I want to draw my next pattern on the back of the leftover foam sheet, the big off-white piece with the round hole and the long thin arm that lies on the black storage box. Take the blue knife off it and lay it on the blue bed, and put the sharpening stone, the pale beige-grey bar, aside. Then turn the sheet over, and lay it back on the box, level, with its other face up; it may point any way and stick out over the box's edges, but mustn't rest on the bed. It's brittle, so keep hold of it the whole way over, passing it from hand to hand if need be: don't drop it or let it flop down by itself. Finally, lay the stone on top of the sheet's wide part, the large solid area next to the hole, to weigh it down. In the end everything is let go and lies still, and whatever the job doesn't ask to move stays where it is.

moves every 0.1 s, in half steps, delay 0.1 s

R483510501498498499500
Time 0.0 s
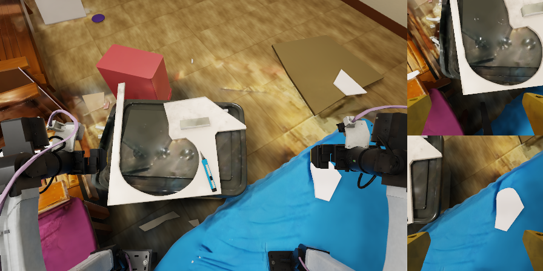C562 R594639311504588548600495501094 L414638309498588548600501501095

R468522503496496499500
R427550508490492499488
R395570511486490498489
R371584515484492497484
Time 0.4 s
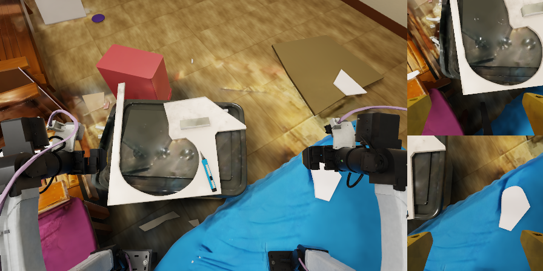C562 R586645312502590543600494507087 L414638309498588548600501501095

R368588518486496498490
R370594525484500497485
R371600527484502497490
R369600529486502498492
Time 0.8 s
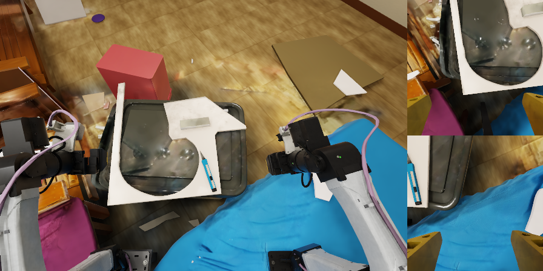C562 R559662313499595531598494521065 L414638309498588548600501501095

R368600526488500499500
R366602526488500499500
R364604525488498499500
R365604528487498501500
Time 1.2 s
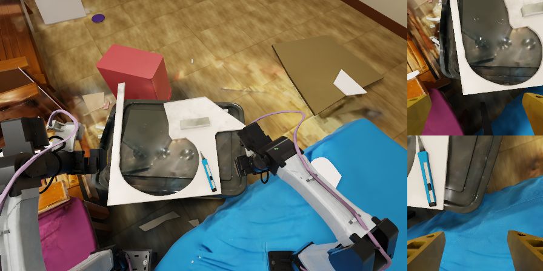C562 R537681315501598520596493528063 L414638309498588548600501501095

R362596531491498502500
R370594533493498504500
R375598528492498506500
R403594526494500505500
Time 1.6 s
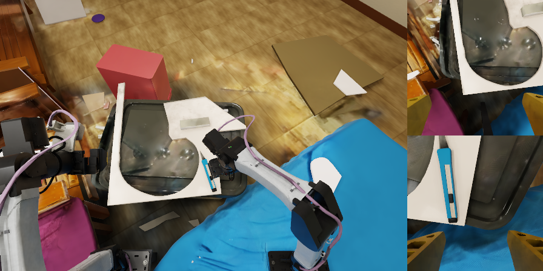C562 R516699319502599514594493532063 L414638309498588548600501501095

R426588526494500505500
R455562520
R468540518
R481518509
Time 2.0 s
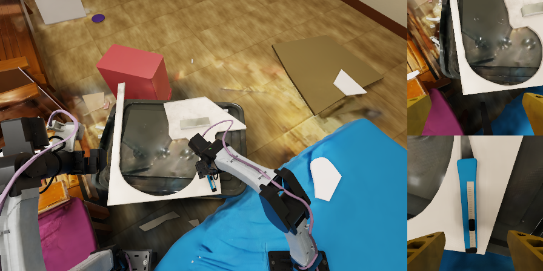C562 R508712322501599512594495533063 L414638309498588548600501501095

R486506506
R489502501
R492502498
R495504496
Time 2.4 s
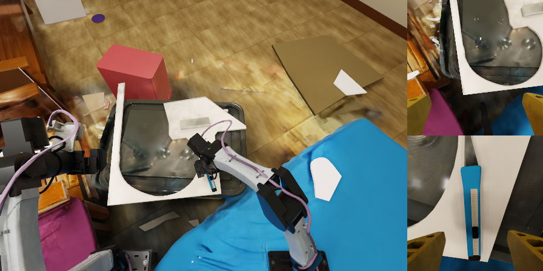C562 R507712323500599513594496533063 L414638309498588548600501501095

R495504496
R497504495
R500504494
R502504494
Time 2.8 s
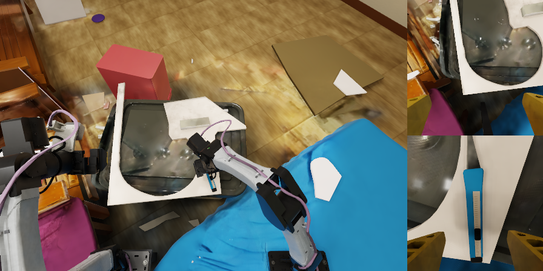C562 R506712324499599513595497532063 L414638309498588548600501501095

R501502496
hold
hold
hold
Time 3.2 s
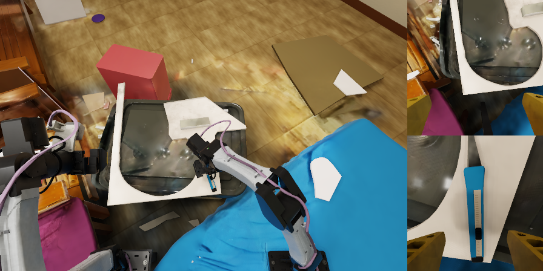C562 R506713323500599512595496532063 L414638309498588548600501501095

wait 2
R501510498
R501520496
R502542492
R506564487
R506568485
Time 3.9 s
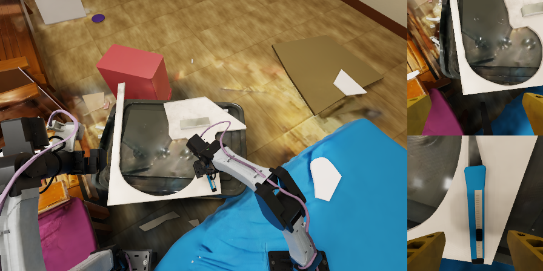C562 R506716322500599512595496532063 L414638309498588548600501501095

R505562491
R501540498
R497522503
R499514502504502501491
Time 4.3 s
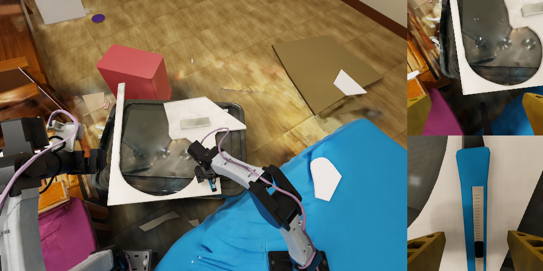C562 R506723321501599511594496533063 L414638309498588548600501501095

R502512499502502501491
R506512495501500498494
R507512496
R509512496
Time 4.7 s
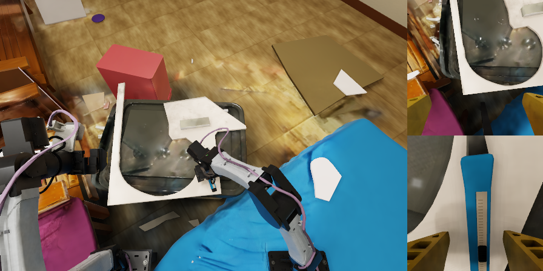C562 R506723322499599512595497532054 L414638309498588548600501501095

R509510496
R507508498501500498490
R504502501500500500490
R501500502502500501495
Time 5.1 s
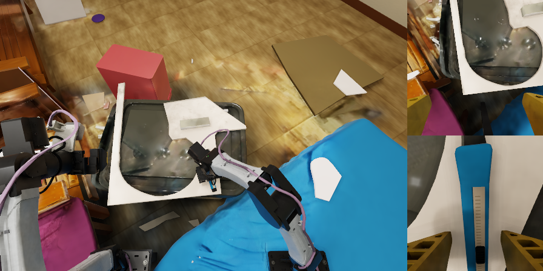C562 R506725321500599512595496532045 L414638309498588548600501501095

hold
hold
R501496502
R501496502500500500463
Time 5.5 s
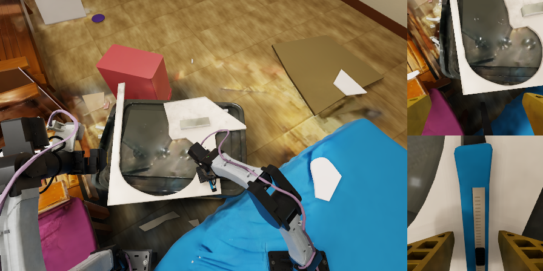C562 R506725321500599512595496532045 L414638309498588548600501501095

R499496502500500500463
R499496502500500500481
R499496502500500500487
R499496502500500500487
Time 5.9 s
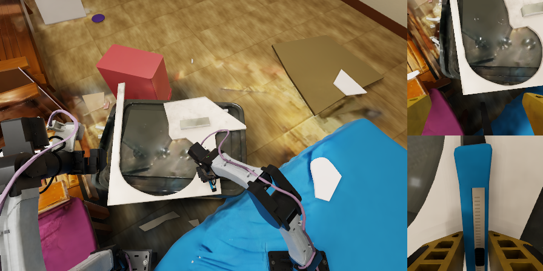C562 R507725321500599512595496532021 L414638309498588548600501501095

R499496502500500500487
R501484498
R504472495
R512442489
R518412482
R518402480
R515408484
R512438489
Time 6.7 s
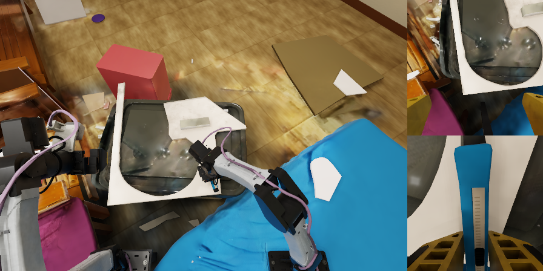C562 R508715319500599512595496532021 L414638309498588548600501501095

R509468490
R507482492
R504482495
R502482499
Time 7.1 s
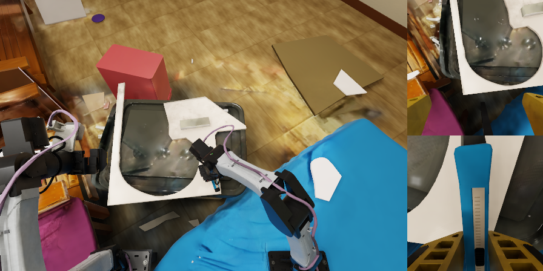C562 R509713318501599511595496532021 L414638309498588548600501501095

R502482499
R500482500
R500484500
R500488500
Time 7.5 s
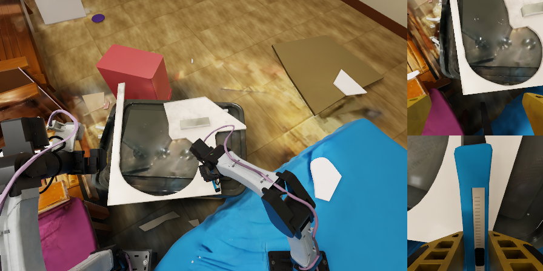C562 R509711318500599512595496532021 L414638309498588548600501501095

R500496500
hold
hold
hold
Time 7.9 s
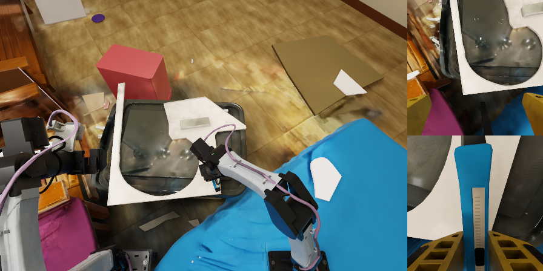C562 R510710318500599512595496532021 L414638309498588548600501501095

hold
R516498494500506500490 L511508512502506499500
R531494486500512500490 L522518525502512499500
R572480469500528500490 L552544559507528498500
R598464462503542503490 L576564589510542495500
R625454457505556504490 L594578615515552492495
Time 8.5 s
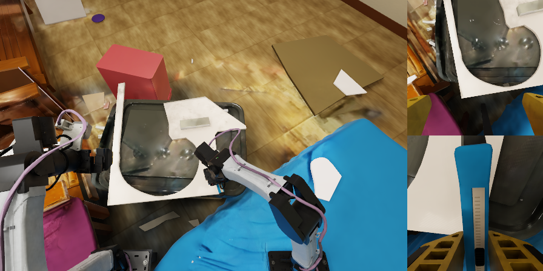C562 R519710311503599510597495524021 L421644314504588548600501490095

R636454456507564504490 L602580631519558491495
R634466453506568502490 L606576637526560491495
R635480450504568501490 L610572638528562489500
R631498448502570499490 L611572636528560489500
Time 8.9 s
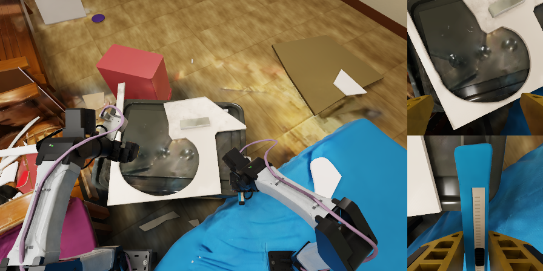C562 R542702302504599512600497492021 L436660332521586547593498462089

R632512447501570498490 L613572637528560489500
R625520449499562498490 L614576633526560489500
R618524453499552498490 L614572631527560487500
R603526459501532498490 L616562633531560486500
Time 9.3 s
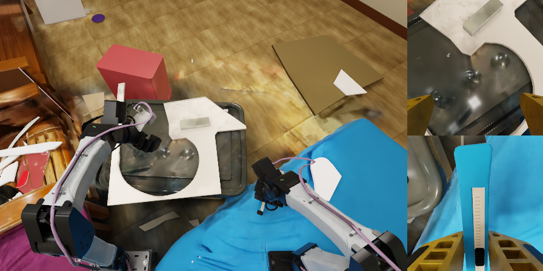C562 R563704292508599509591496459021 L452678351537583542579496438089

R592528464501516498490 L616558631531558486500
R565538477 L614562625529556487500
R542546491 L614570616525554486500
R516552503502492501490 L604578603520550487500
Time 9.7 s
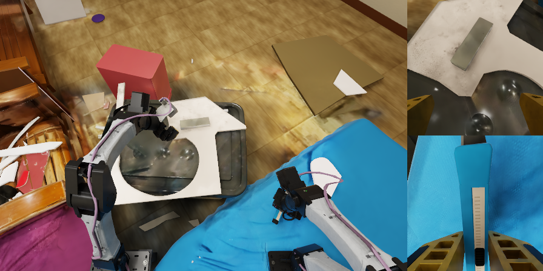C562 R577710285510599507586494449021 L469691371551576539560501420089

R503554511504492501490 L594586592516546488500
R497542516503494503490 L574584569511536491500
R496532515 L557582548504528493500
R495518517 L536564519500518494500
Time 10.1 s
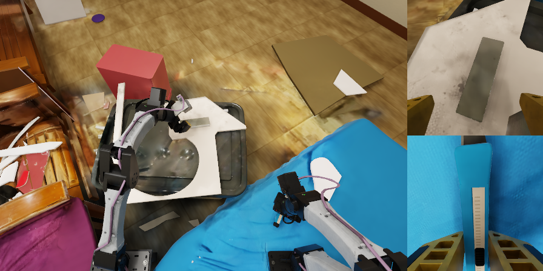C562 R578716284511599507587494451021 L479704386559572536547506412089

R494512513 L526544505497512495500
R496510507 L517524492495510494500
R497508503 L516508494497508495500
R498508499498498501531 L515506492497508495500
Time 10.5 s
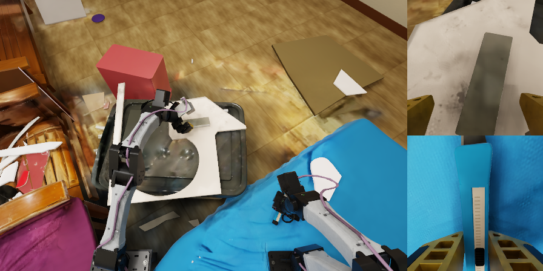C562 R577717286510599510588496452021 L482710389561571535543507410089

R498506499498498501531 L513510489495506494500
R498504499498500501524 L514514487495506494500
L513514489495506494500
L512514489495506496500
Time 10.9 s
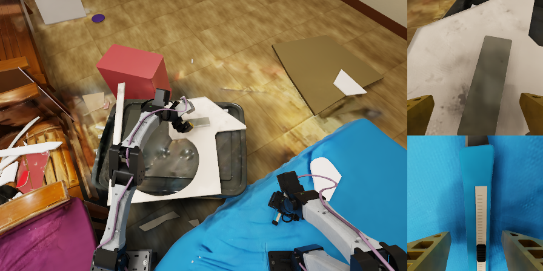C562 R577718286509599508588496452052 L482710389562571534542506410089

L509514492497504497500
L506506495
hold
L499496502
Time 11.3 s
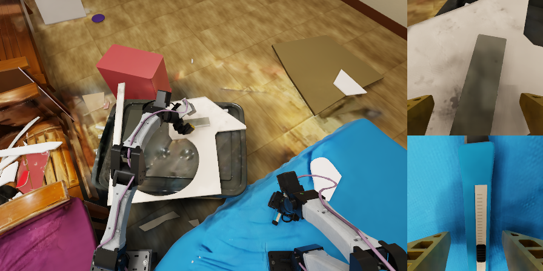C562 R577718286509599508588496452052 L483712387563571531541504409089

L498496501
L498496501
L498496501
L498496501
hold
L498496501
L499494502
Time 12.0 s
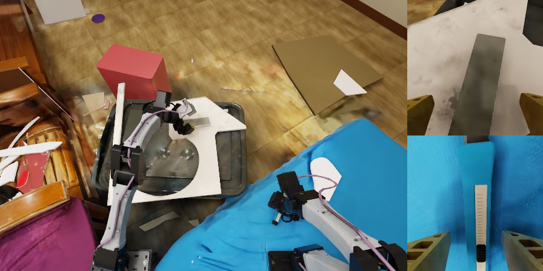C562 R577718286509599508588496452052 L484713387564571531541503409089

L499492504
L499490504
L499490504
L499490504
L499490504
L499490504
L499490502
L499490502
L499490502
L499492502
L499492502
L499492502
L499492502
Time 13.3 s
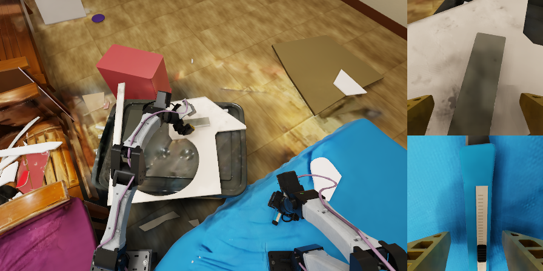C562 R577718286509599509588496452052 L484713387564571531541503409089

L499494502
hold
hold
hold
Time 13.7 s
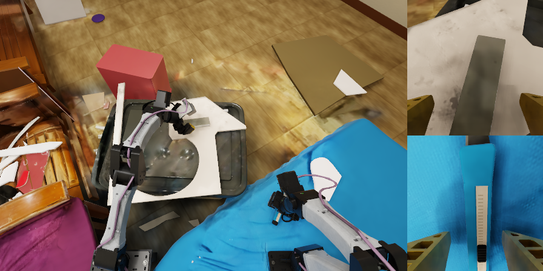C562 R577718286509599509588496452052 L484712387564570531541504409089

hold
R501490498 L505514504
R501480498 L514528508
R501454496500500500513 L522544511
R501434490500500500513 L530566513
R502412480500496500509 L526586503493500502500
R504402466498494501500 L516598494487500502500
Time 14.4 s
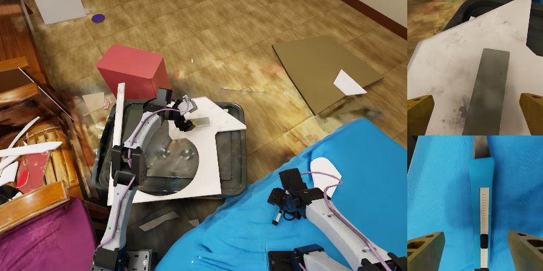C562 R577708289508599513588499452065 L487710391565567535540509409089

R501406490502478509500 L505586489484498504493
R496414520506462516500 L500564494489498503493
R487424559512446522500 L500550494491498502490
R476428583517432528500 L500552492489498501493
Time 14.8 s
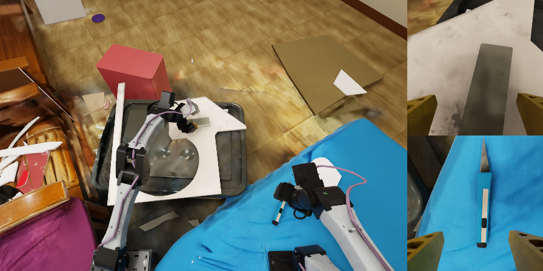C562 R578692293501598520591507460066 L488714391565568534539508408080

R470436589521428529500 L499556489489498503460
R467442584523430529500 L501554490489498503460
R468456561520442525500 L498538485489498503461
R469468543515452519500 L497514482491498502481
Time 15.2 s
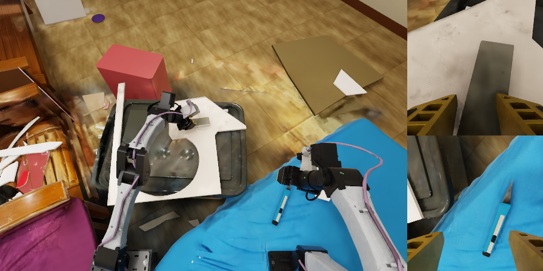C562 R577682307483595527597521486066 L488716390565569533540507409030

R473482521511466513500 L490484470493498502491
R479492508506478508500 L483452458493498504500
R483498501502486507500 L482442455493498504500
R487500501503490505500 L486430469
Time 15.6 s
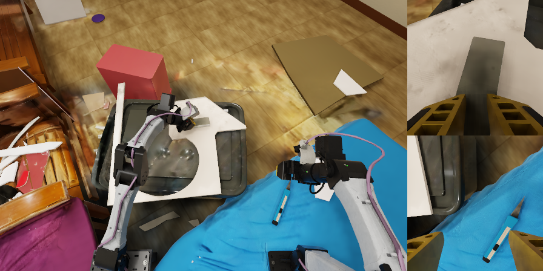C562 R575681310477593529597525497066 L487715385564571530540502409021

R487500501501492504500 L491434487
R489500501501492504500 L493446494
R489500501501494504500 L495460496
R493500502 L493468494
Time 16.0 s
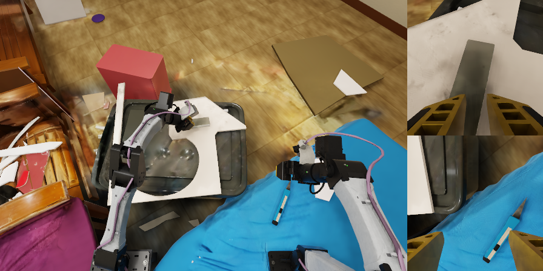C562 R574680310474592528596527500066 L486711384564571530541503409021

R496500501 L495468496
L495466496
L496466499
L498472499
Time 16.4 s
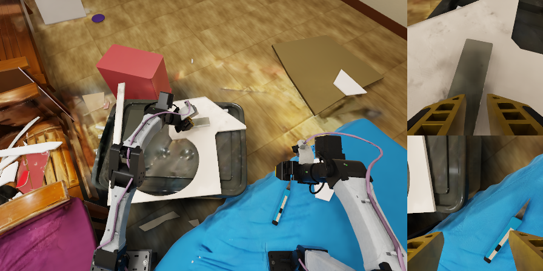C562 R573680310473592528596528501066 L486709383564571530541503409021

L500484500
hold
L499510498
L499512498
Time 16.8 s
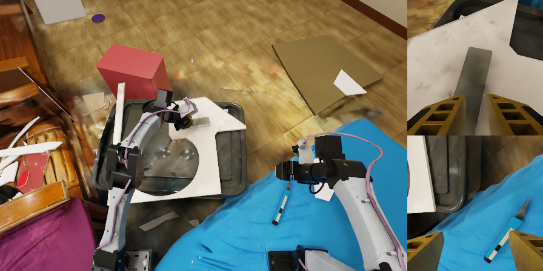C562 R573680310473592528596528501066 L486705384564570532541504409021

L501510498
L501510498
L500506500
L499506502
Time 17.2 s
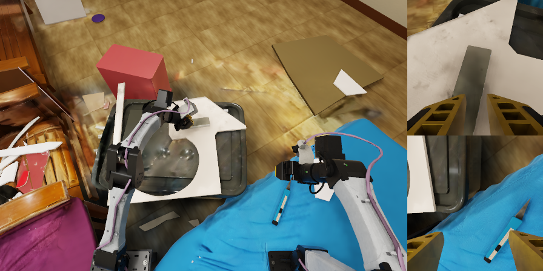C562 R573680310473592528596528501066 L486706383564570531541504409021

L499506502
L500506500
L500506500
L502506501
L500506500
L499504502
L499504502
L500504500
L502504501
L502504501500502500540
L499504502500502500540
L499504502500500500540
L502504501500500500527
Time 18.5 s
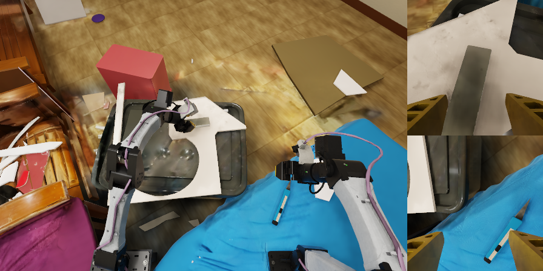C562 R573680310473592528596528501066 L486706383564570531540504409068

L502504501500500500518
L499504502500500500505
L499502502
hold
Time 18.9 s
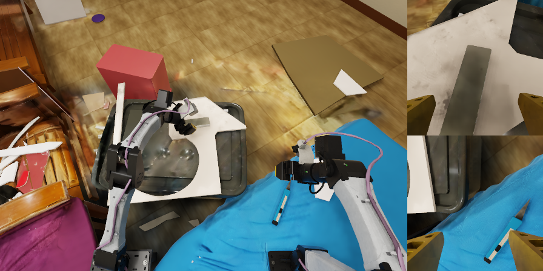C562 R573680310473592528596528501066 L486707383564571531540504409086

hold
L501506511
L499520516
L501546525
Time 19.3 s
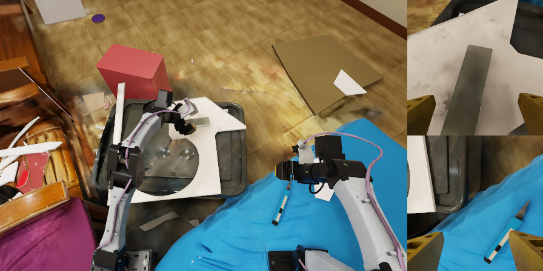C562 R573680310473592528596528501066 L486707384564570532540504409086

L502566528
L506570523
L507562510
L504540499
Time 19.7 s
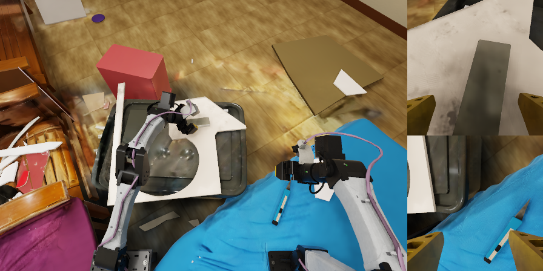C562 R573680310473592528596528501066 L487717389564570532540505409086

L504520499
L501504502500500500495
L501498502502500501495
hold
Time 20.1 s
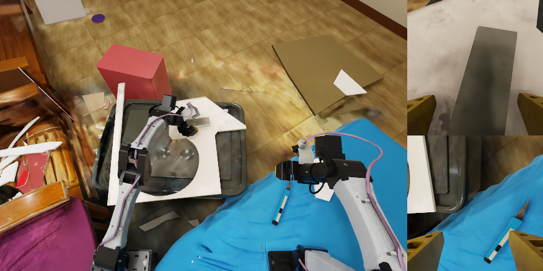C562 R573680310473592528596528501066 L487721390564570531540504409082

hold
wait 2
L498502499500500500494
L498502499498500499494
hold
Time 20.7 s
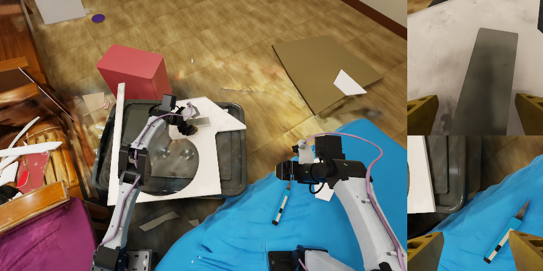C562 R573680310473592528596528501066 L487721390564570532540504409078

hold
hold
hold
L501500498498500499460
L501500498500500500460
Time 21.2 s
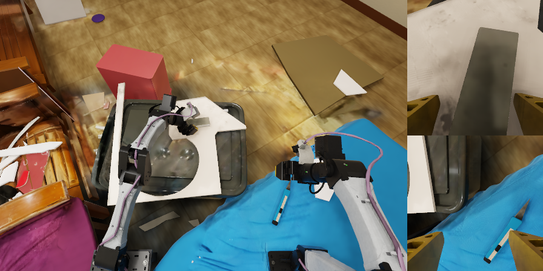C562 R573680310473592528596528501066 L488721389564570531540504408068

L499500502502498501462
L500500500500498500475
L498500499500498500475
L498500499499498502474
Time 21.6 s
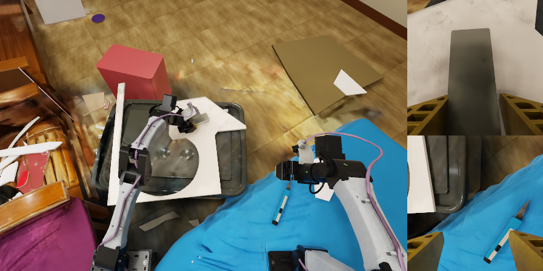C562 R573680310473592528596528501066 L488721389564570531539504408047

L497488495
L495476490
L488446478
L485416466
L487406465
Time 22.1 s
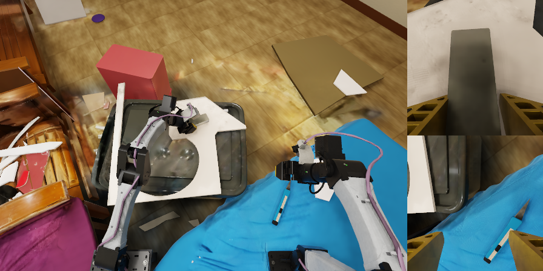C562 R573680310473592528596528501066 L487720386563572530540502408047

L492398477
L497402495510502495490
L502406507514502494490
L506408514517502492490
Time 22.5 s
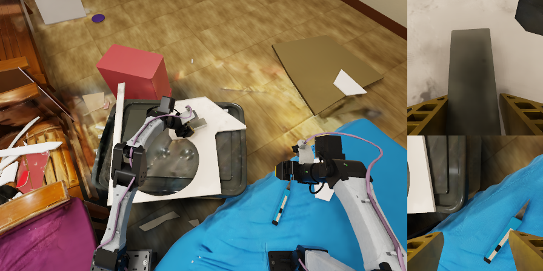C562 R573680310473592528596528501066 L485719381560575526541498409047

L505406518517502490490
L507406519519502491490
L507406519519504491490
L507408519517502490490
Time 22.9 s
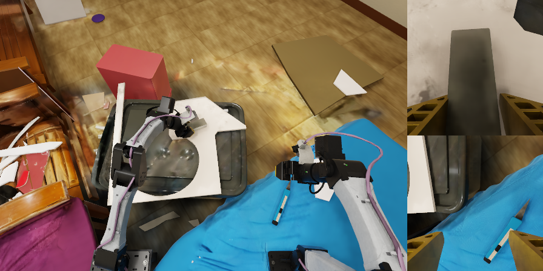C562 R573680310473592528596528501066 L485719381560575526541498409047

L507418521517502492490
L506440516512502493490
L505464512508502494490
L505488506504502495490
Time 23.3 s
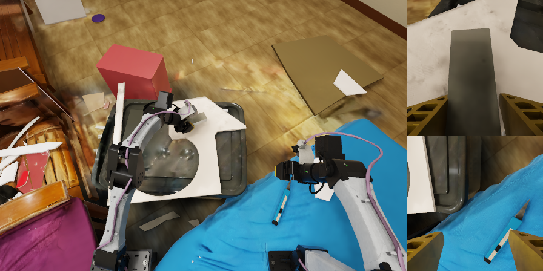C562 R573680310473592528596528501066 L485708383562572531541504409047

L504502501
L504504501
L504504501
L502504501
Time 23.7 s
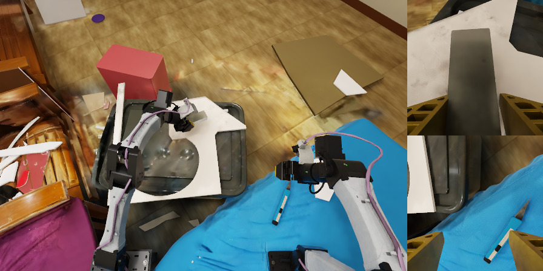C562 R573680310473592528596528501066 L486707383563571531541503409047

L501506502
L501506502
L502506501
L502506501
